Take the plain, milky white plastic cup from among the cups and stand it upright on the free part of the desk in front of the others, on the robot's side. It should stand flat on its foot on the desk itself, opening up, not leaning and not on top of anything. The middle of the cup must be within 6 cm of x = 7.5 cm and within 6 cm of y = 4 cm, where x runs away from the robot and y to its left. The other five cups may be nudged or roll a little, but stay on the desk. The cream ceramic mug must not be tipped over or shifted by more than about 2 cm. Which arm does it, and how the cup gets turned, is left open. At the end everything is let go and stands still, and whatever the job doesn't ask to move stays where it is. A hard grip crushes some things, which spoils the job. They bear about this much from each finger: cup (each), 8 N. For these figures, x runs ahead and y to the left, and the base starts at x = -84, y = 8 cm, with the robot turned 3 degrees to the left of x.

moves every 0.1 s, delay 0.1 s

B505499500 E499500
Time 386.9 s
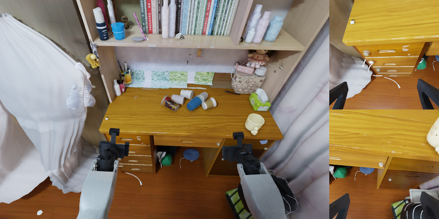C546 R595688358510562578599486499089e584655206 L445683360491561579599514500089e454655209 E500547

L503499500 B509498500
L502499500 B514497500
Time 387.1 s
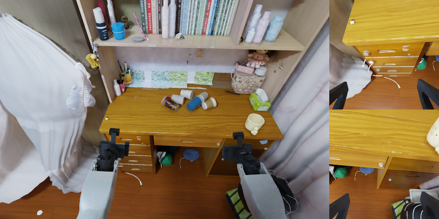C546 R595688358510562578599486499089e584655206 L445683360491561579599514500089e454655209 E500547

L502499500 B518496500
B519496500
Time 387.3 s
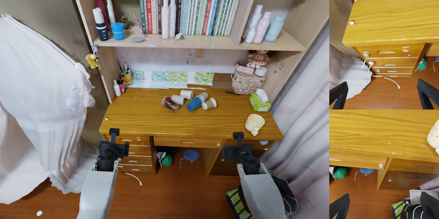C546 R595688358510562578599486499089e584655206 L445683360491561579599514500089e454655209 E500547

B519495500
B519495500
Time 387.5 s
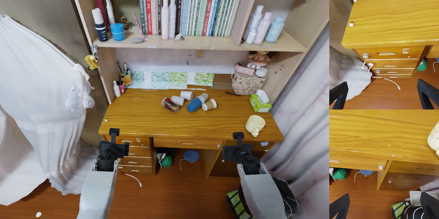C546 R595688358510562578599486499089e584655206 L445683360491561579599514500089e454655209 E500547

B519495500
B519495500
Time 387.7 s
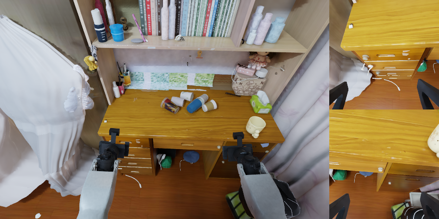C546 R595688358510562578599486499089e584655206 L445683360491561579599514500089e454655209 E500547

B519495500
B519495500
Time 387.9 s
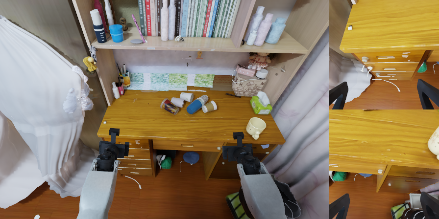C546 R595688358510562578599486499089e584655206 L445683360491561579599514500089e454655209 E500547

B519495500
B520495500
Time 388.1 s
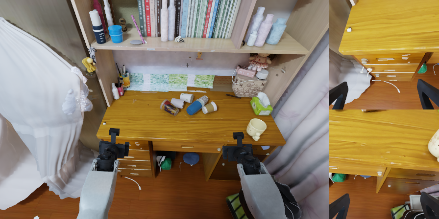C546 R595688358510562578599486499089e584655206 L445683360491561579599514500089e454655209 E500547

B520494500
B520494500
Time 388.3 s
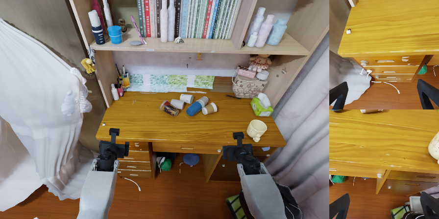C546 R595688358510562578599486499089e584655206 L445683360491561579599514500089e454655209 E500547

B519494500
B519495500
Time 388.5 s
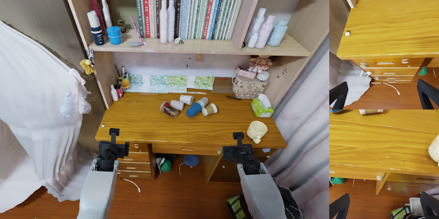C546 R595688358510562578599486499089e584655206 L445683360491561579599514500089e454655209 E500547

B519495500
B519495500
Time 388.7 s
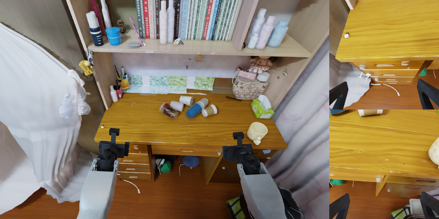C546 R595688358510562578599486499089e584655206 L445683360491561579599514500089e454655209 E500547

B519495500
B519495500
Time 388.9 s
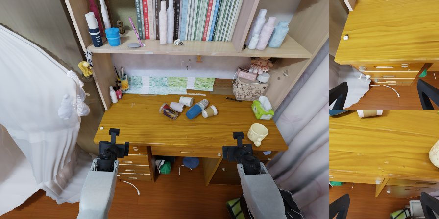C546 R595688358510562578599486499089e584655206 L445683360491561579599514500089e454655209 E500547

B519495500
B519495500
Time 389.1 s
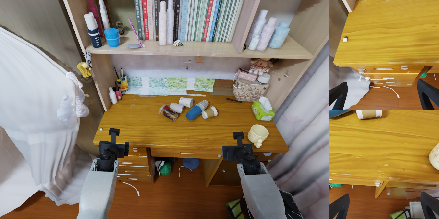C546 R595688358510562578599486499089e584655206 L445683360491561579599514500089e454655209 E500547

B519495500
B519494500
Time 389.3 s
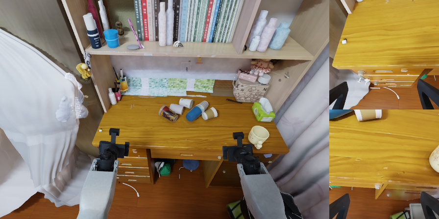C546 R595688358510562578599486499089e584655206 L445683360491561579599514500089e454655209 E500547

B520494500
B520494500
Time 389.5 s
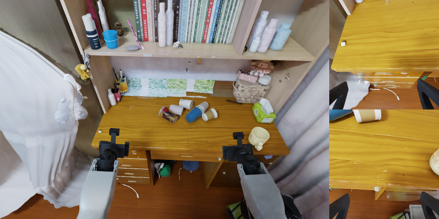C546 R595688358510562578599486499089e584655206 L445683360491561579599514500089e454655209 E500547

B520495500
B519495500
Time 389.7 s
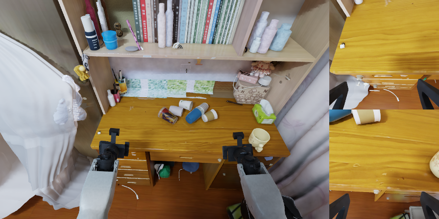C546 R595688358510562578599486499089e584655206 L445683360491561579599514500089e454655209 E500547

B519495500
B519495500
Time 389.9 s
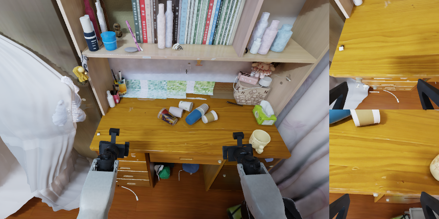C546 R595688358510562578599486499089e584655206 L445683360491561579599514500089e454655209 E500547

B519495500
B519495500
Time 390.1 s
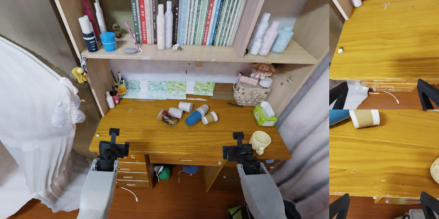C546 R595688358510562578599486499089e584655206 L445683360491561579599514500089e454655209 E500547

B519495500
B519495500
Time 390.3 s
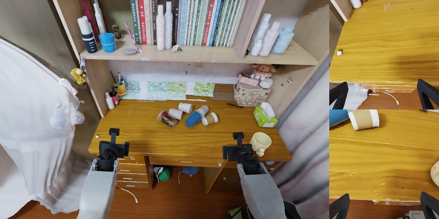C546 R595688358510562578599486499089e584655206 L445683360491561579599514500089e454655209 E500547

B519494500
B519494500
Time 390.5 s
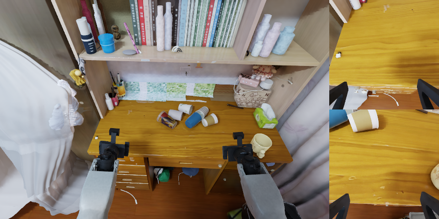C546 R595688358510562578599486499089e584655206 L445683360491561579599514500089e454655209 E500547

B519494500
B520495500
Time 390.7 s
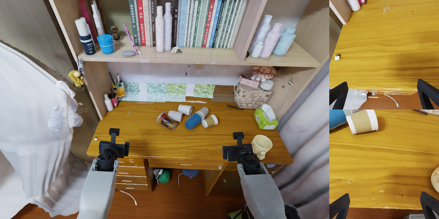C546 R595688358510562578599486499089e584655206 L445683360491561579599514500089e454655209 E500547

B520495500
B520495500
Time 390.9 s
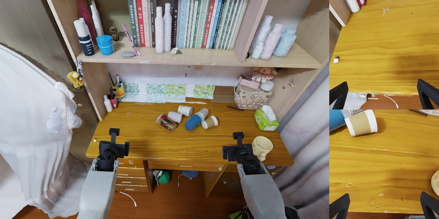C546 R595688358510562578599486499089e584655206 L445683360491561579599514500089e454655209 E500547

B519495500
B519495500
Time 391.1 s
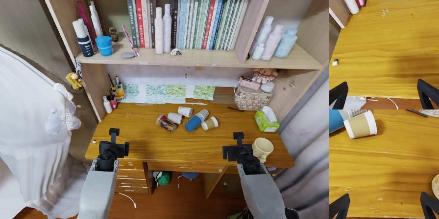C546 R595688358510562578599486499089e584655206 L445683360491561579599514500089e454655209 E500547

B519495500
B519495500
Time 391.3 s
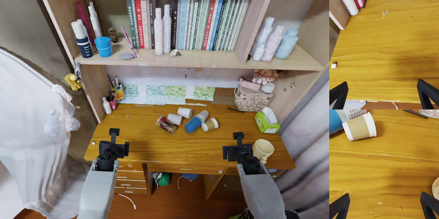C546 R595688358510562578599486499089e584655206 L445683360491561579599514500089e454655209 E500547

B519494500
B519494500
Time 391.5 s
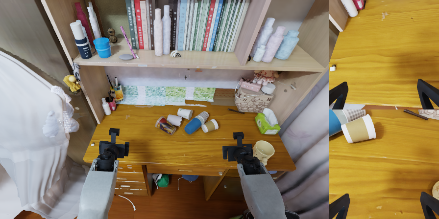C546 R595688358510562578599486499089e584655206 L445683360491561579599514500089e454655209 E500547

B519494500
B519495500
